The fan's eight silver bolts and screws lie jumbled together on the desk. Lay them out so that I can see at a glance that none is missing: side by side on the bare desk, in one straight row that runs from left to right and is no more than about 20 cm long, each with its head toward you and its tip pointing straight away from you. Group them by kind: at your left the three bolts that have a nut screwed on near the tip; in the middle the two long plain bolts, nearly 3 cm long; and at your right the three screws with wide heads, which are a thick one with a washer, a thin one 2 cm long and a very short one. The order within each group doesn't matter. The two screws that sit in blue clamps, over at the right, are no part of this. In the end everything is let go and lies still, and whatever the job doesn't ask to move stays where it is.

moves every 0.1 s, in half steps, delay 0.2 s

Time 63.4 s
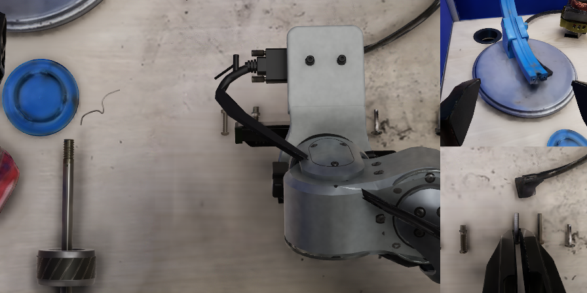C586 R513671267501593538600500499004e550634227 L446651286525532591597498474082e455643204

R495504490
R498504494
hold
hold
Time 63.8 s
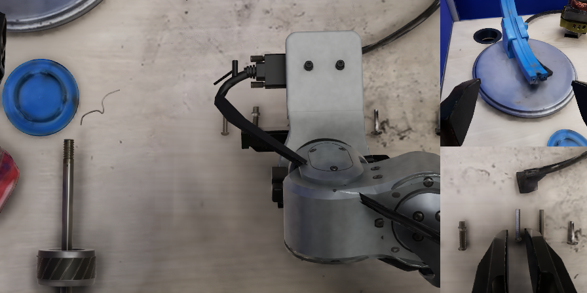C586 R513672266501593537600499500013e550634227 L446651286525532591597498474082e455643204

hold
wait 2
R502492498
R504484500
R506476499
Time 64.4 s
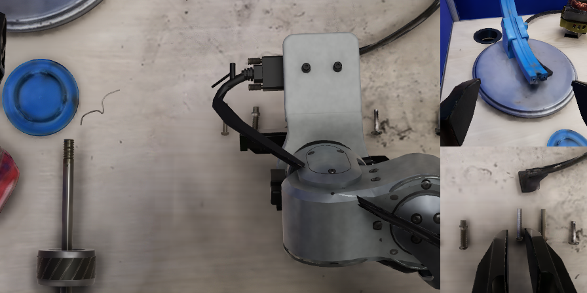C586 R513672266500593538600500500013e550634227 L446651286525532591597498474082e455643204

R504472502
R502474500506478505500
R499478494513456511500e555470505
R495486486520424522500e577458487
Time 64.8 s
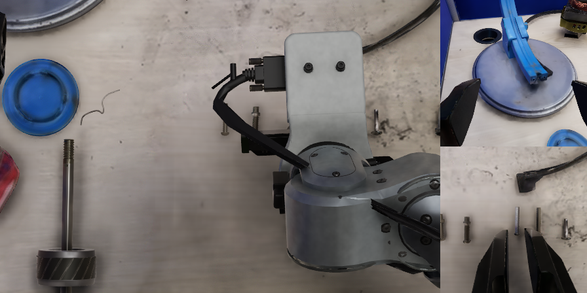C586 R514667267499592539600500503013e554632227 L446651286525532591597498474082e455643204

R489488483523406532500
R493488485520394522500
R497486490517392509500
R497492490514392497500
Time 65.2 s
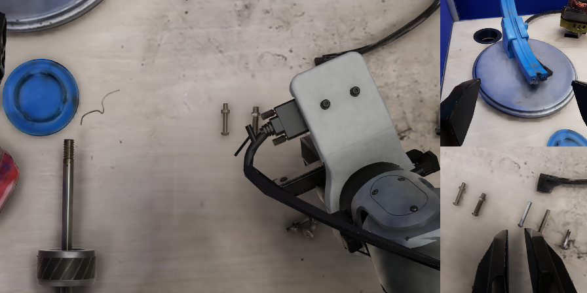C586 R513666263469586540588510546013e564625226 L446651286525532591597498474082e455643204

R501500486511392493500
R501502486508392479500
R503504486507390463500
R505510484506392453500
